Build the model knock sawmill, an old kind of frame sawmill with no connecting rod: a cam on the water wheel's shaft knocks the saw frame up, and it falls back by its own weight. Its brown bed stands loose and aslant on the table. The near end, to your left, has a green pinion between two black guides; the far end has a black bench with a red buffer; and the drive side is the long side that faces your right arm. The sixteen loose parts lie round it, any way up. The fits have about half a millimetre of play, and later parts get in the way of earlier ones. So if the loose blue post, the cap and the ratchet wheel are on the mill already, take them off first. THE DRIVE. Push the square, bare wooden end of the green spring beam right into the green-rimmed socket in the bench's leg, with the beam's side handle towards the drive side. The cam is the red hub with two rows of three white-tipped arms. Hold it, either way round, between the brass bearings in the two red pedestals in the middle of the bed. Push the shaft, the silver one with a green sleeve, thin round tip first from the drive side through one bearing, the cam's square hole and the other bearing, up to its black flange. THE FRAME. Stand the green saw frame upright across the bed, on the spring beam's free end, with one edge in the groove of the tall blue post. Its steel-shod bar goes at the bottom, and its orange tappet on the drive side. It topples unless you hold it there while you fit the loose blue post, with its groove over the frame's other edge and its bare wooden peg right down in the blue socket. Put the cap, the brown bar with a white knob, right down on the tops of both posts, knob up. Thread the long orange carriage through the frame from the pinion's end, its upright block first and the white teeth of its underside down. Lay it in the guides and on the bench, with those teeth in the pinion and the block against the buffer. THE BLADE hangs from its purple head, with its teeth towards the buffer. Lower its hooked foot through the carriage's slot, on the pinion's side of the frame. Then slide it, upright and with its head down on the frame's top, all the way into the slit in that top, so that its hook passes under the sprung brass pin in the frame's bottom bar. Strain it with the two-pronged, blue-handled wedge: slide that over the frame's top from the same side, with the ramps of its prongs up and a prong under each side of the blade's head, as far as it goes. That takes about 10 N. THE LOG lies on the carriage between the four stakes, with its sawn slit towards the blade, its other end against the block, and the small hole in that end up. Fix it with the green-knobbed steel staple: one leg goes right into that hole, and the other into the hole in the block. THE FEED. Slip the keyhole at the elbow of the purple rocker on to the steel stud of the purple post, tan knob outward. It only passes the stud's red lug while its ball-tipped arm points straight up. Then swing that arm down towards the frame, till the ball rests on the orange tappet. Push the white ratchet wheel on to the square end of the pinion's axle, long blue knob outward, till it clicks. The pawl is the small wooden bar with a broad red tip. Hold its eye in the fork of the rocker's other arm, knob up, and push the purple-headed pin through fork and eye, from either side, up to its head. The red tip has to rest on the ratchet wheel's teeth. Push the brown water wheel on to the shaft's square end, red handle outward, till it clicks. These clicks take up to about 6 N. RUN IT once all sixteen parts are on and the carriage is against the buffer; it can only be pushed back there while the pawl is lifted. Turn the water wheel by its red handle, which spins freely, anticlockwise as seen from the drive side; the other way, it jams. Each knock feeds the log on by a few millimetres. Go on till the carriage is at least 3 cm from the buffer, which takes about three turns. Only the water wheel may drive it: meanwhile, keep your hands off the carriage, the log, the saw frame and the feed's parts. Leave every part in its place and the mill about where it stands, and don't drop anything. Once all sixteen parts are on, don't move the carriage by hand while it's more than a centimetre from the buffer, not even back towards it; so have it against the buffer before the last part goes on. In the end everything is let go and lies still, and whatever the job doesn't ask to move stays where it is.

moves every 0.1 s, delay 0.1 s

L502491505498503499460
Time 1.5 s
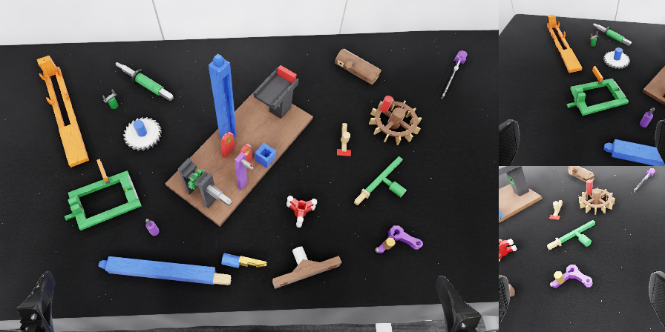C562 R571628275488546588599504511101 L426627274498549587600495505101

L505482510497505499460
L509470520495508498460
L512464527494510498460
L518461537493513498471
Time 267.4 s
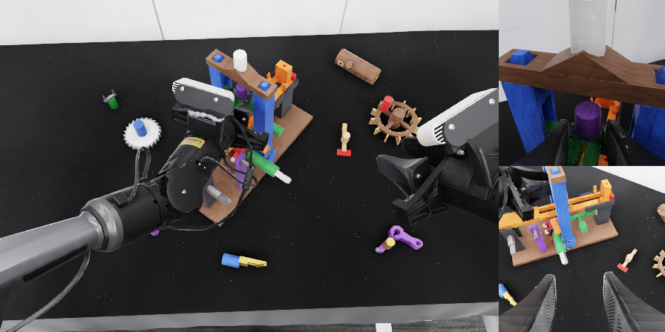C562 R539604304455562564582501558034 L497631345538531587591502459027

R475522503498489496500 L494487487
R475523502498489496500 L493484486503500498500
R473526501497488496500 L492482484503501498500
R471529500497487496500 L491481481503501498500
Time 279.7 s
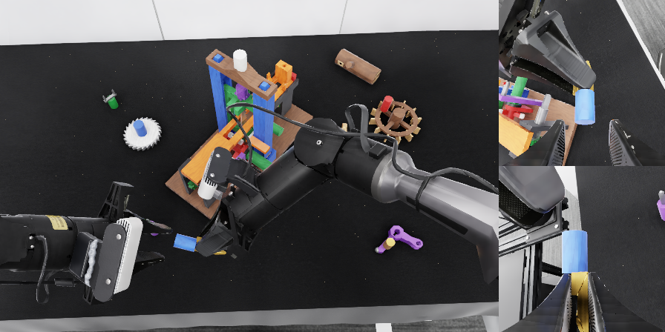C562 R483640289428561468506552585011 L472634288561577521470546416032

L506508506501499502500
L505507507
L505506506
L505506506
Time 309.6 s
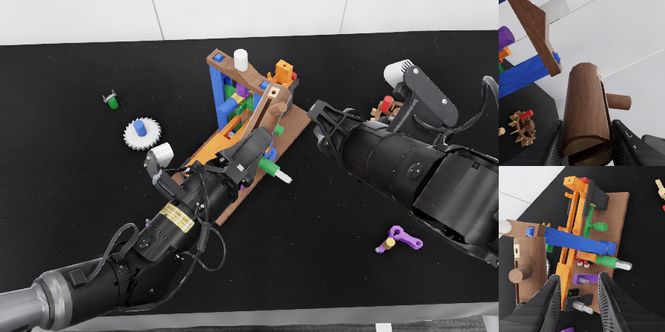C562 R525606315474568569572561467026 L502614318565494576530411467034

R488509498489503507500 L469496486504507497490
R488509498490503506500 L470498486503507497490
R484510497487503508500 L473507483500508499490
R481510496485503510500 L474515481498508501490
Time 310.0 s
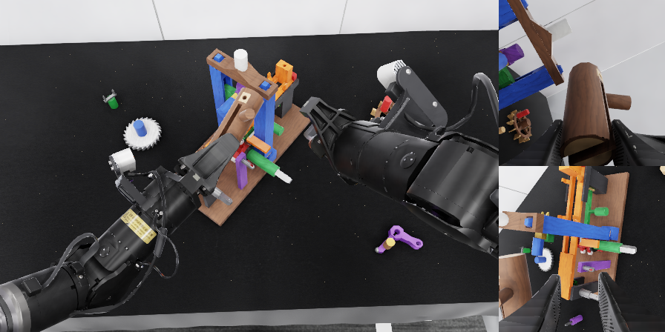C562 R522608314471572563567562459026 L493615314570491571525410464034

R483509497487503509500 L480515483498507501490
R480508496485503510500 L484519485496506502490
R477508495483504512500 L486522486494505502490
R473506495481504514500 L487522488493504502490
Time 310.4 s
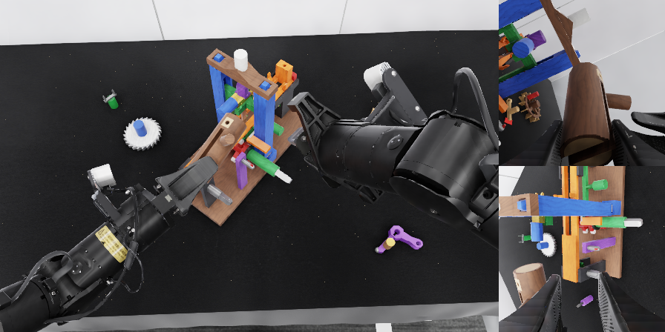C562 R516609313464578552558562448026 L487622309574497567526409467034

R472505494480504515500 L490520490494503502490
R471502494480504516500 L494511493497502501490
R471500494480504516500 L497503496
R474494494481503516500 L498498498
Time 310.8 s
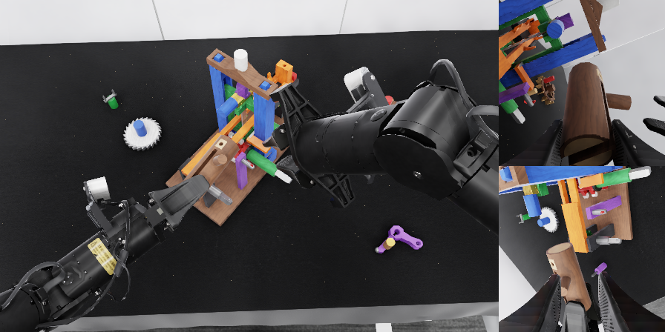C562 R507610311453580537546558433026 L485628307576503565527408472034

R478489494481503516500 L498497498
R479493496484502513500 L498497498
R480500499488501510500 L498497498
R482506501491501507500 L499498499
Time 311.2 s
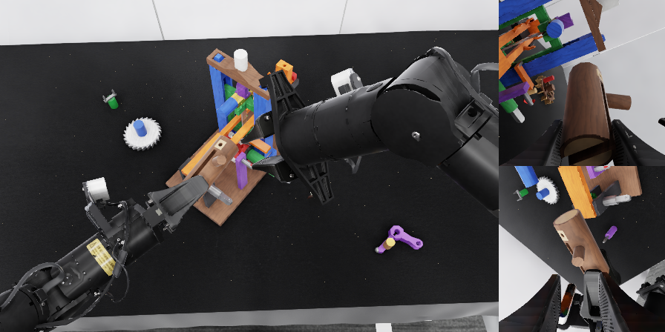C562 R501607309443578525536552423026 L484627306576502565526408472034

R487505503494501504500
R489505505497501503500
R490505506498502503500
R490506506499501502500
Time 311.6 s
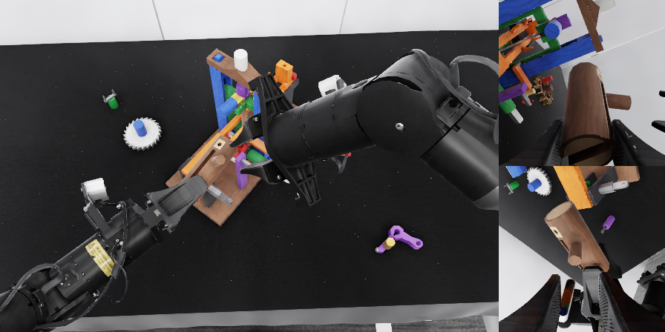C562 R499609309442578522535549420026 L484627306576502565526408472034

R490508505
R490509504
R490509504
R492508503
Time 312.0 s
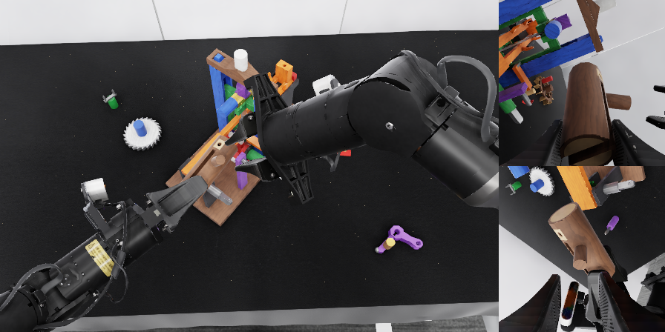C562 R497610310441578523535550420026 L484627306576502565526408472034

R494506502
R495505502
R495505502
R495505502
R495505502
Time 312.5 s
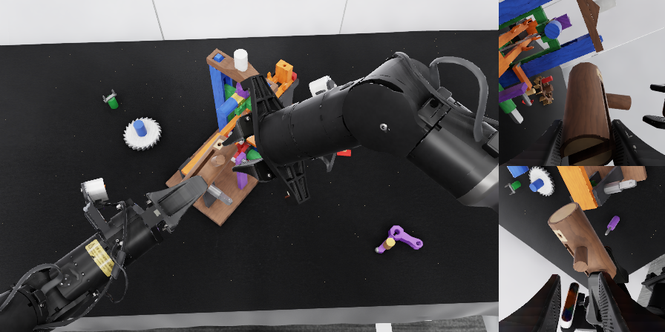C562 R497611311441578523535550420026 L484627306576502565526408472034

R496504501
R498502500
hold
hold
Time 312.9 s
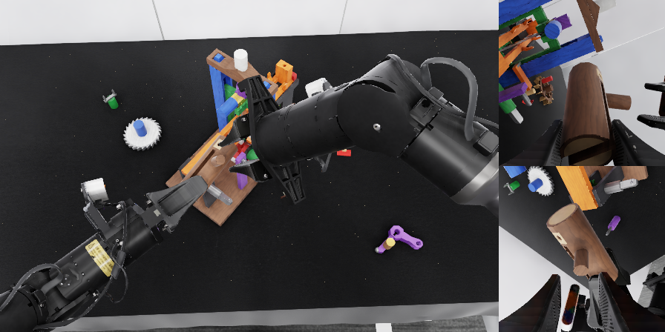C562 R496612311441578522534549420026 L484627306576502565526408472034

hold
hold
R496506502499501500500
R493511503
R492514504498501499500
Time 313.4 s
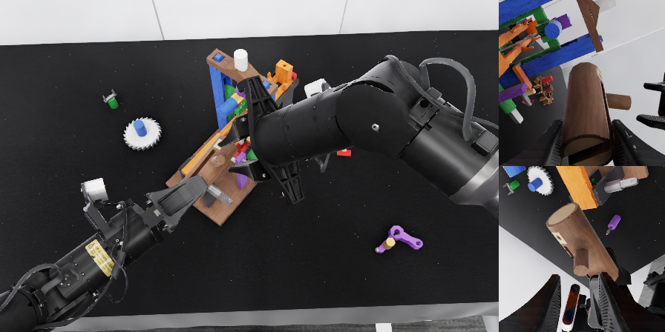C562 R495613311441578522533548419026 L484627306576502565526408472034

R494510503
R495507502
R495505502
R494506502
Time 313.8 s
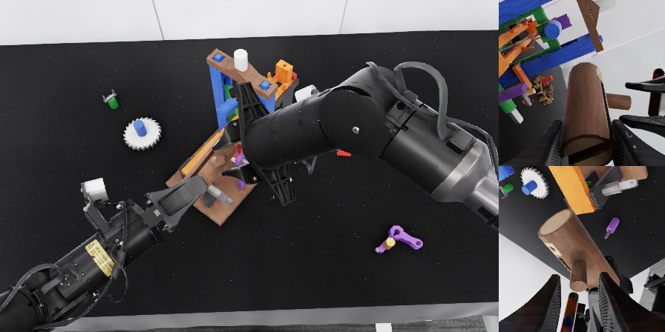C562 R493617312442578521533547418026 L484627306576502565526408472034

R495507502
R496505502
R497505502
R496505502
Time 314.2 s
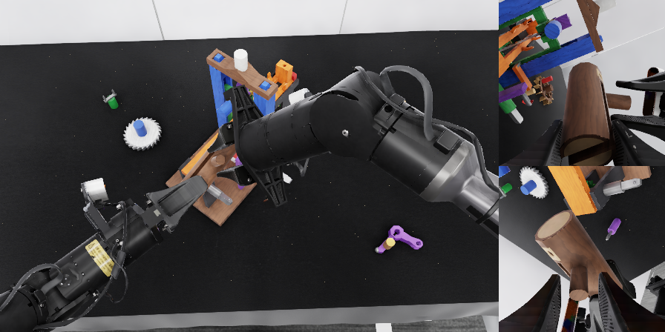C562 R491619313442578521533547418026 L484627306576502565526408472034

R497503501
R498502501
hold
hold
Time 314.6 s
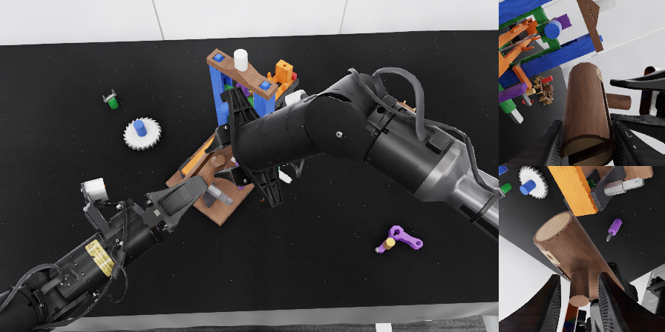C562 R490620313442578521533547418026 L484627306576502565526408472034

R500500500500500500474
R501500500500500500474
R501500500500499500488
R500500500500499500488
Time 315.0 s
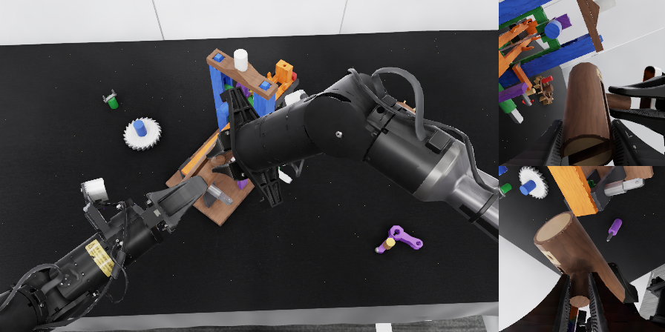C562 R490620313442578521533547418013 L484627306576502565526408472034

R500500499500499500488
hold
R500500500 L500500500500500500515
R501500501500500500490 L501501499500500501515
L495501495500500501512
L489501491
L485504487
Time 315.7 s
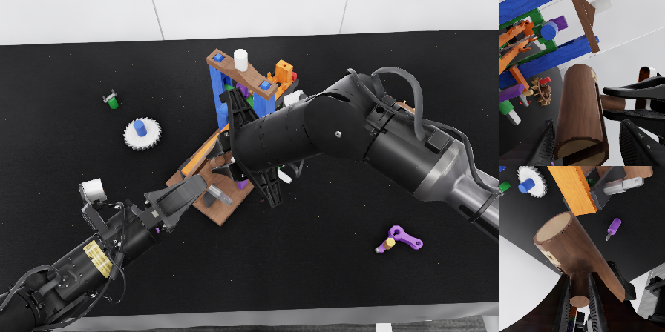C562 R490620313441578520534547418013 L483625305576500565525408470047

R501499501 L484506486
R501499502 L482507485
R502499502 L481507485497500502500
R511499506501503499490 L480507487498499504500
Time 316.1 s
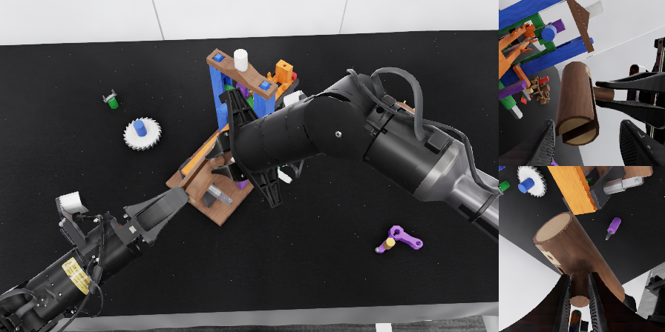C562 R490620313441578520534547418013 L477624300576499565525408469047

R520500509501504498490 L479507490499498505500
R531500513502506497490 L480503504502493509500
R539498514503506497490 L483499516505490511500
R531497510503504497490 L489497517505491509500
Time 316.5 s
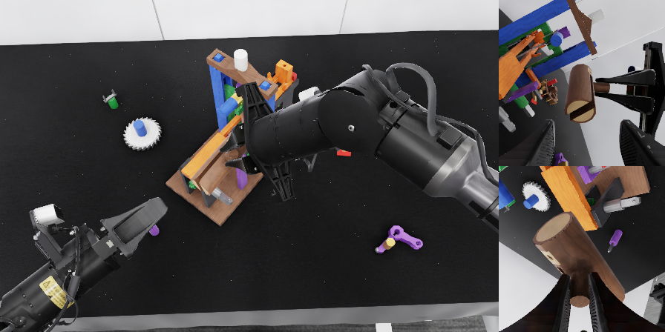C562 R498621317444579525529546416013 L471625299573502568533411468047

R531498509503503497490 L489494523506490510500
R535500511503503496490 L489492527506489511500
R535500511503503496490 L490492526506489511500
R534500516505502497490 L490493525504489512500
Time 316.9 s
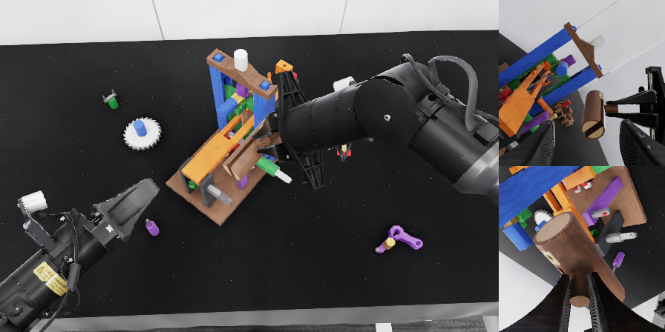C562 R509621322448580529526548416013 L467620305566502576546419463047

R533500521506500498490 L489496524503489513500
R531500523507499498490 L488496524502490513500
R529498526508498499490 L487496522502490514500
R527498529509498499490 L486496520501490515500
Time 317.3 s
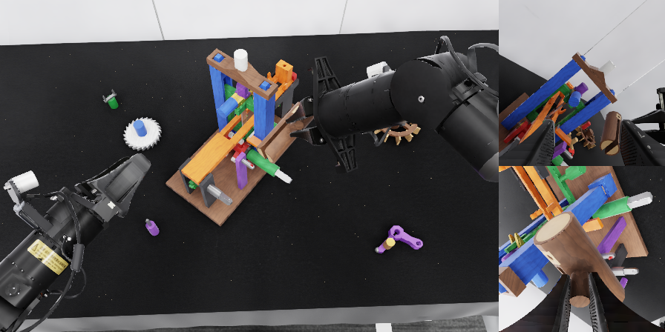C562 R520622330451580534528552419013 L463616312557506582560428464047

R526498531509498499490 L486497519500490515500
R521501535508500499490 L485496518499490516500
R517501539507501500490 L484495517499490518500
R511499534506501500490 L487498513498492515500
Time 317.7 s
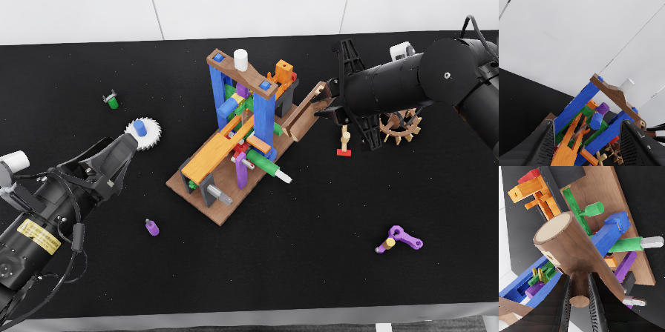C562 R528624341452578540529557423013 L458613317546512588574441470047

R503498536505500502490 L488498510496493516500
R496497539505499503490 L488498508495494518500
R494497535504499503490 L489499507495495516500
R486494534504498505490 L490499503494497517500
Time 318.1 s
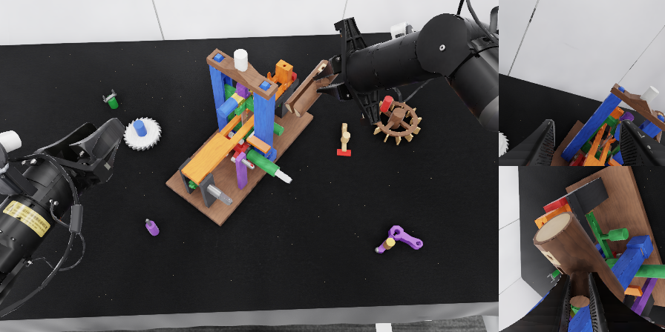C562 R528625352451577542528559424013 L454610320537521591585453476047

R478491534504496506490 L491499501493498518500
R477490529503495506490 L493500499493499517500
R474494521502493506490 L496500494491502517500
R471496515501492506490 L498500489489505519500
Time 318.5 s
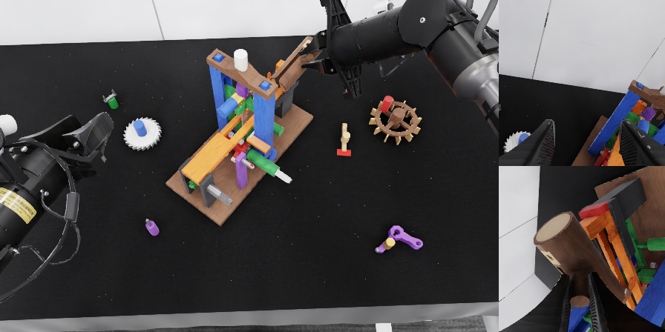C562 R522624363445572542527563427013 L451607320530531590593469480047

R475502506501493505490 L502499483488509521500
R480508497501495503490 L505500478487512520500
R488505494501497502490 L507501476488514518500
R493501497 L508502477489514515500
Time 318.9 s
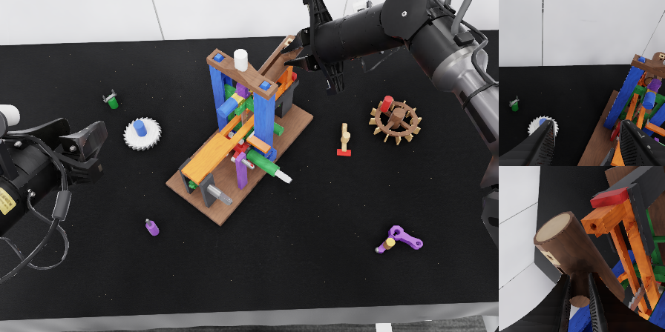C562 R516628364441571538529563428013 L451605314531547583595486472047

R496495499 L508503480491512511500
R496493500 L508503483492510509500
R497493500 L507503485494508507500
R497493499 L506502487494507506500
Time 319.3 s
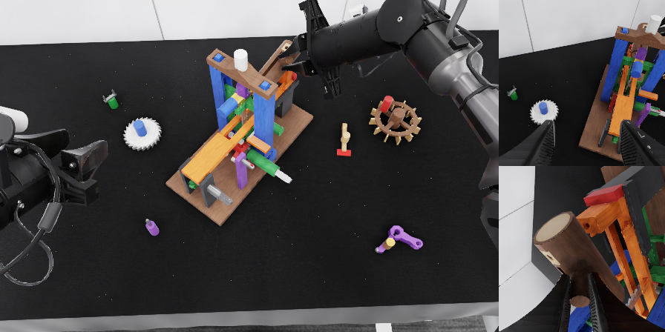C562 R515628364440571538529563428013 L453604308534556576592494462047

R497494499 L505502489495507505500
R498495499 L504503492496505503500
R499496499 L505503492496505503500
L504503491495505503500
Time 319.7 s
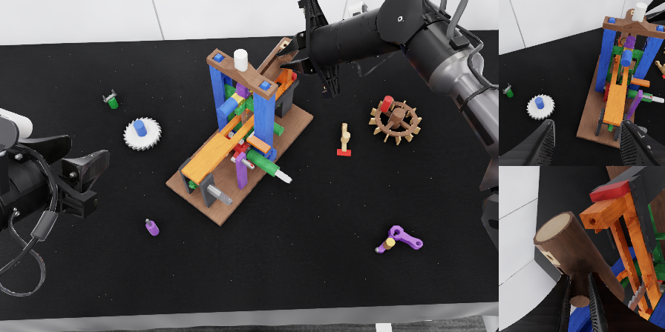C562 R515627364440570539528564429013 L454603306536559572590497457047

L504502491495505503500
L504503493496504503500
L503503495497502502500
L502504497497501501500
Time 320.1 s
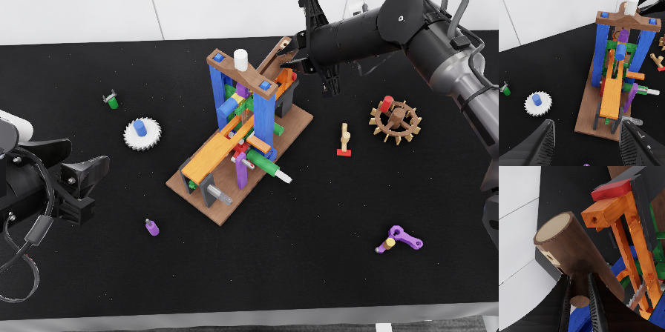C562 R515627364440570539528564429013 L455603304538561570589498454047

L501504498497501501500
L501504498497501501500
L501504498
L501503499
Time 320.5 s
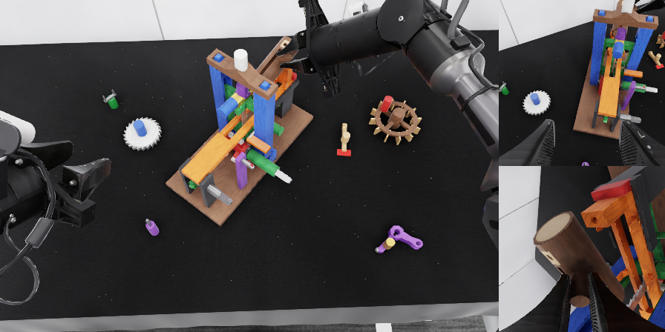C562 R515627364440570539528564429013 L455603303538562569588498453047

L502502500
L501502500
hold
hold
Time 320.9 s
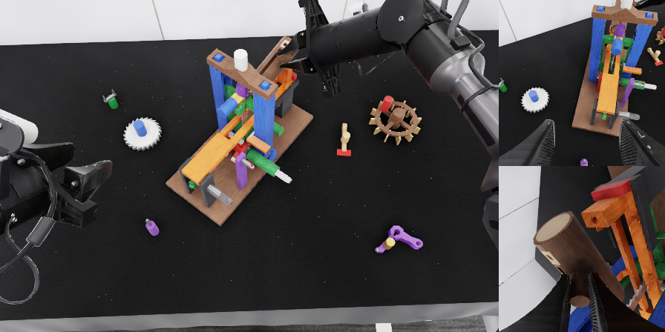C562 R515627364440570539528564429013 L455604303538563568588498453047

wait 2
R499502499
R498504497
R497506496
R496506496
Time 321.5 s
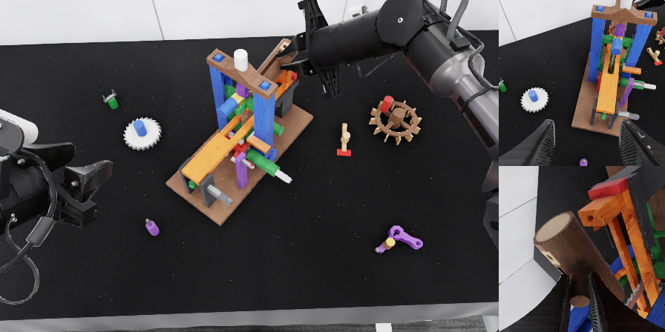C562 R514628362440570538528564428013 L455604303538563568588498453047

R496506497502500500490
R496505497
R496504497
R496504497502501499490
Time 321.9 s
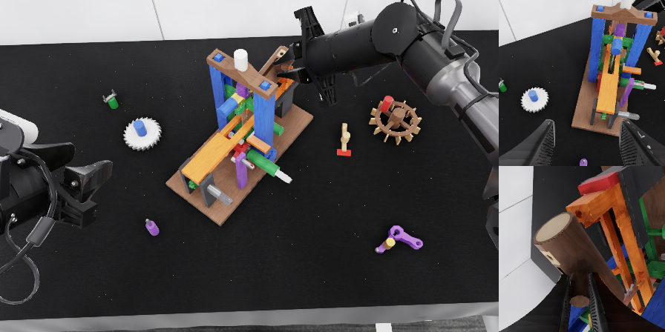C562 R513630361440570539529564429013 L455604303538563568588498453047

R496504497
R496504497
R497505497
R497505497
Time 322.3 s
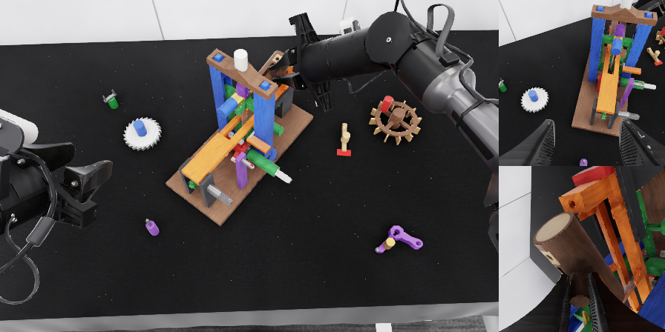C562 R511631359440569540529565430013 L455604303538563568588498453047

R498506497
R497507497499500501490
R497510498496499502490
R497512498494499504490
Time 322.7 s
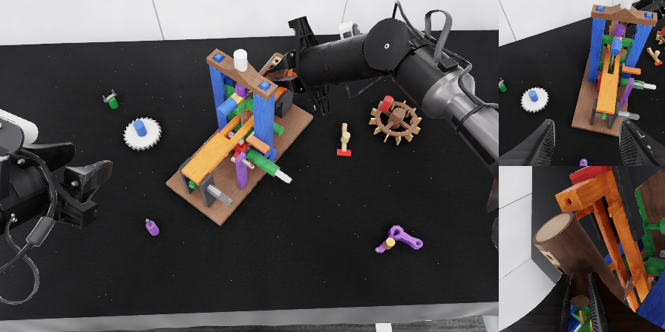C562 R511631358440569541527566430013 L455604303538563568588498453047

R498513499492499505490
R498515499491499505490
R498516500491498505490
R499518500490498505490
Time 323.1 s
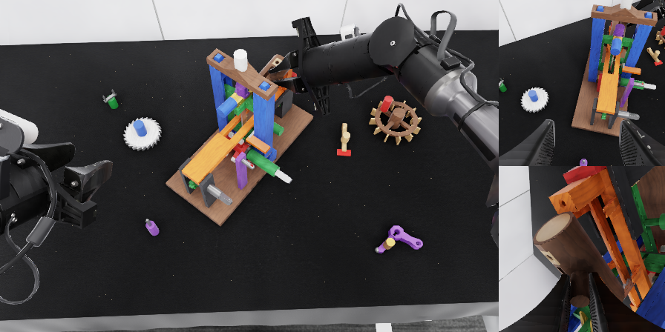C562 R512632359436567538524564427013 L455604303538563568588498453047

R499520500489498505490
R499523501488499505490
R499526501489499504490
R500500500500500500490
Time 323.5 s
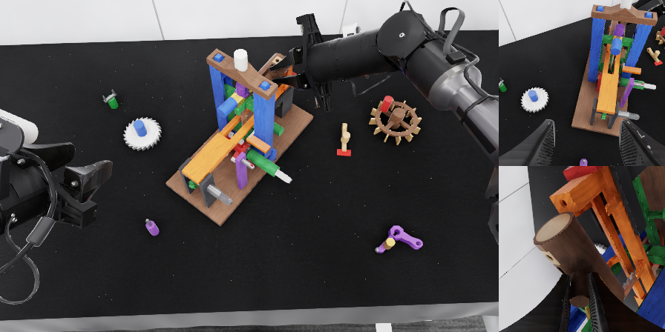C562 R512631359431564534521562424013 L455604303538563568588498453047

R500500500500500500490
R500503500
R500503500
R500503500
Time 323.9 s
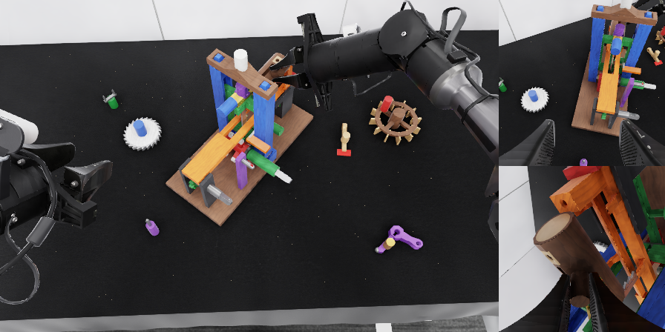C562 R512631359431564534521562425013 L455604303538563568588498453047

R500503500501500498490
R500504500502501495490
R500504499503501493490
R500503499504501492490
R500503500504501492490
R500503500505501492490
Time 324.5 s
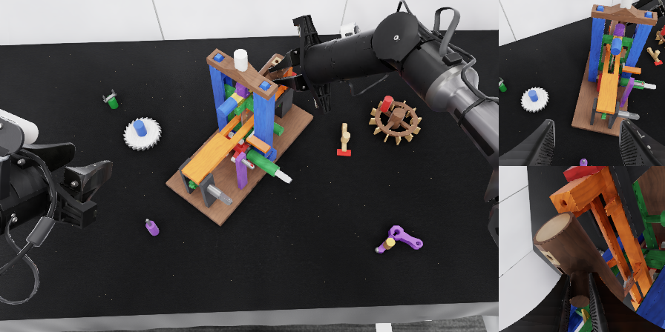C562 R511632359436568537525564427013 L455604303538563568588498453047

R502501502504501493490
R503499503503501495490
R505497505501501497490
R506495507
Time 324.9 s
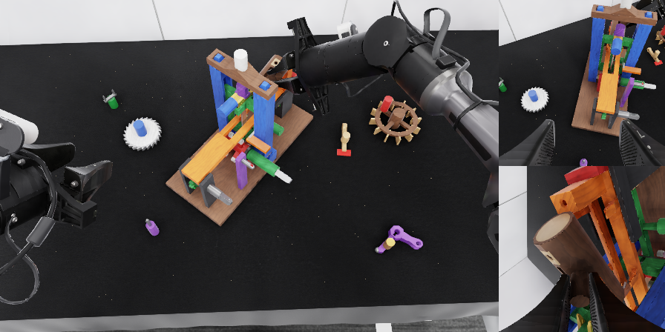C562 R511632359440570539529564429013 L455604303538563568588498453047

R507495508500501500490
R507498506
R506499505
R503501503
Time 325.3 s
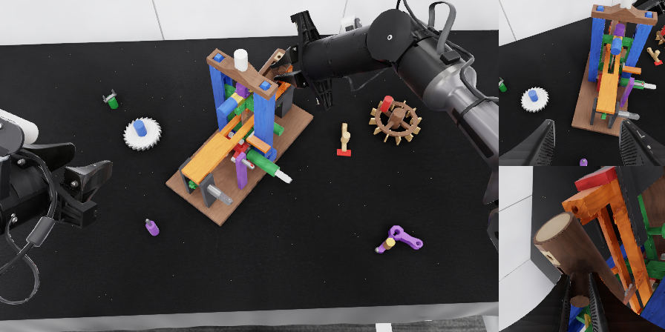C562 R513630360440570540528565430013 L455604303538563568588498453047

R502501502
R501501502
R501501502
R501502502
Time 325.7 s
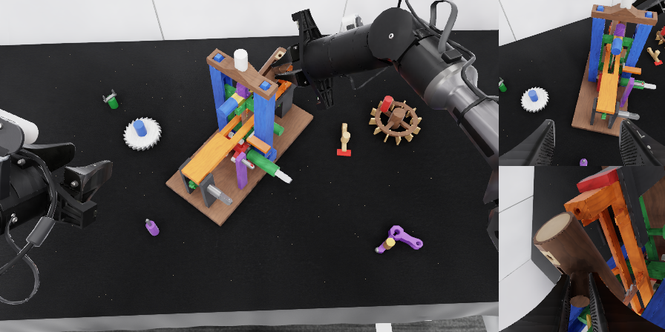C562 R513630361440570540529565430013 L455604303538563568588498453047

R501502501
hold
hold
hold
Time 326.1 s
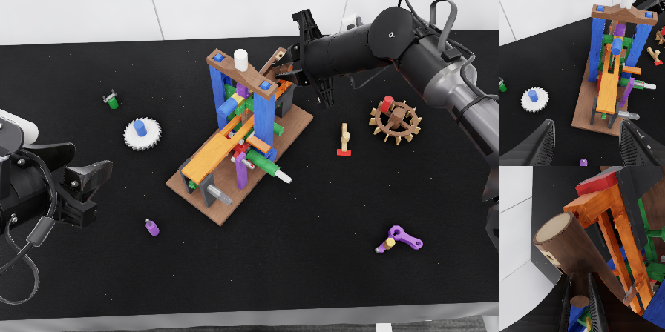C562 R513630361441570539528564429013 L455604303538563568588498453047

R499500498
R497501496501500499490
R496502494
R495503494
R495502494
R495502494
R496504495500500501490
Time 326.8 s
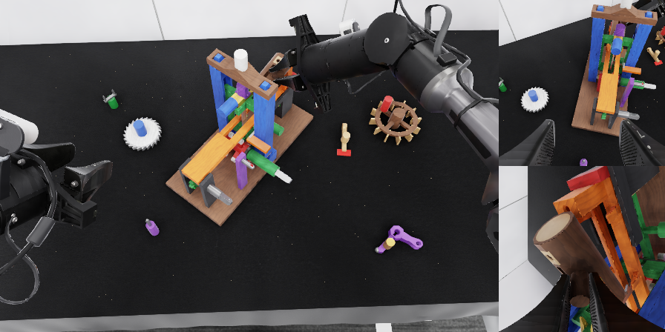C562 R512632359441570539528564429013 L455604303538563568588498453047

R497506496498500502490
R498508497496499504490
R498510497494499504490
R500513498493499504490
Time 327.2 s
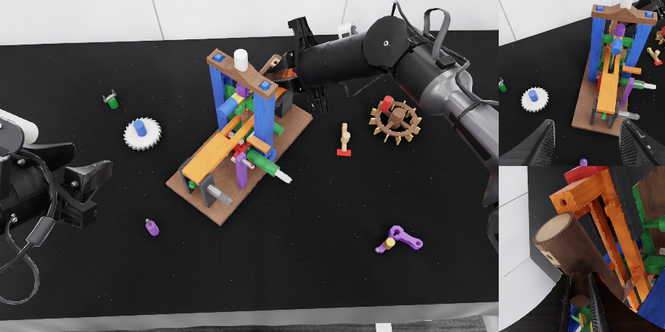C562 R511632359438569538526564428013 L455604303538563568588498453047

R500515498492499505490
R500518499491499505490
R501520499490499505490
R501523500489499504490
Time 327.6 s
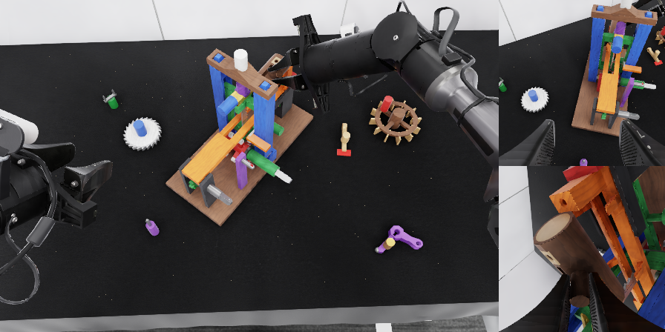C562 R511631359433566535522562425013 L455604303538563568588498453047

R501526500489499504490
R500500500500500500490
R500500500500500500490
R500503500
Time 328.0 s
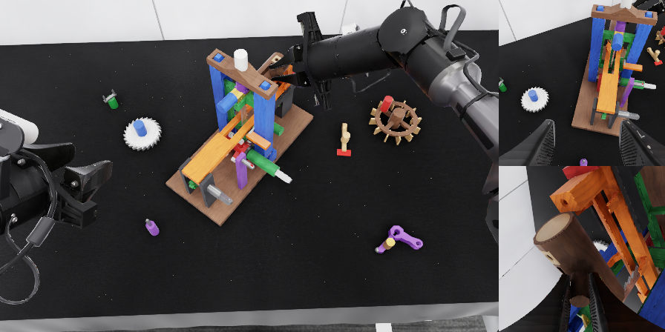C562 R511631360431564533521561423013 L455604303538563568588498453047

R500503500
R500503500
R500503500501501497490
R500503499503501495490
R500503499504501493490
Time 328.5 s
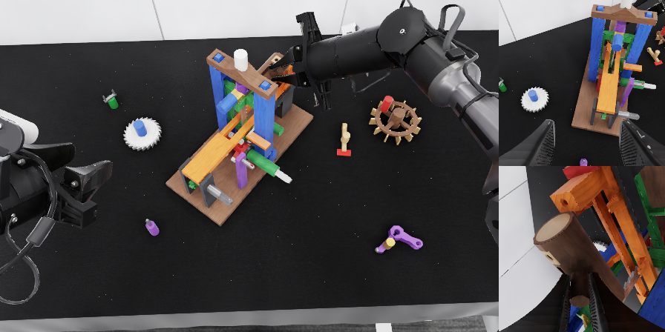C562 R511631360432565533522561424013 L455604303538563568588498453047

R501503499505501493490
R501503499505501493490
R501503498505502493490
R502502498505502493490
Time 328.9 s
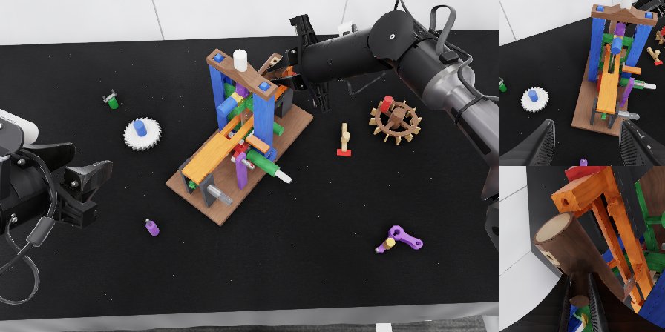C562 R511632359437568537527564428013 L455604303538563568588498453047

R502501498505502493490
R504499501503501495490
R505497503502500497490
R507495505500500499490
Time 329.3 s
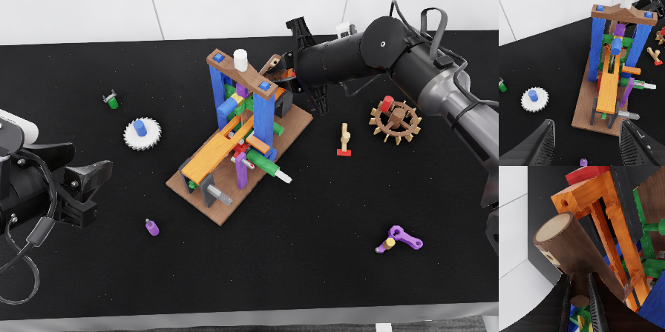C562 R511632359441570540529564429013 L455604303538563568588498453047

R505496504
R505496503
R504497503
R503497502
